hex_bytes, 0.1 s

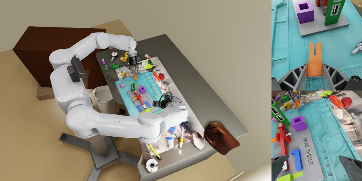R 165 1027 628, -32 65 69, 95 25 21, 81. L -9 1074 913, 14 78 -61, -97 0 -23, 22. Camera 1118, 0 82 57, 100 0 0

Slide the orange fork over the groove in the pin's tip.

80080080080080080000084C7827DC7F97C0833EBB
